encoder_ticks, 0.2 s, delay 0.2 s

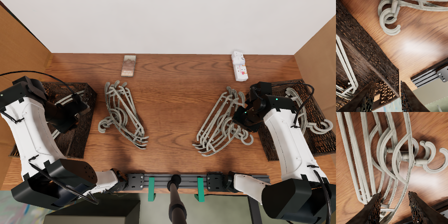R joints -7 82 67 -70 0 27, 253 -278 147, 7 -1 -100, -56 -83 -3, 31. L joints 35 93 91 -89 0 75, 223 409 218, 1 1 -100, -62 -78 -1, 31. Camera 61 31 791, 36 1 -93, 1 -100 -1
1972,2986,2808,1248,2047,2356,31,2444,3101,3084,1040,2053,2904,31

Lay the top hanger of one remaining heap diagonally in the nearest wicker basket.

1972,2986,2808,1248,2047,2356,32,2443,3108,3085,1036,2053,2922,32
